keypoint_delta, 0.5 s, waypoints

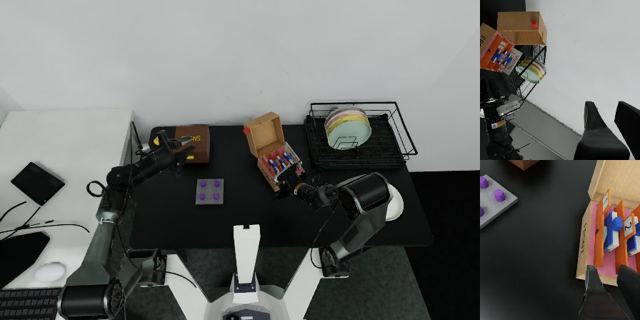R 148 942 465, -39 69 61, 78 -10 62, 22. L -156 654 444, 66 27 70, -17 -85 49, 23. Camera 1078, -1 86 51, 100 1 0

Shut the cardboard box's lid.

R443442550535545460500505500 L500500500499496503501504498
